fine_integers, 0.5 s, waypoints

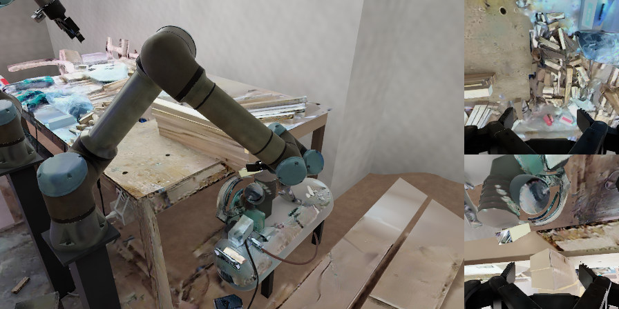R 615 -448 43, 22 86 -46, -96 27 5, 88. L 374 370 430, 49 1 -87, 1 100 2, 88. Camera -199 -1113 649, 63 61 -48, 70 -72 0
61500,-44773,4290,-12813,17402,8309,8760,37399,37049,42980,145,26302,191,8760

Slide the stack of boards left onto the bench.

62044,-44636,1223,-12847,16689,8228,8760,37399,37050,42981,145,26302,192,8760
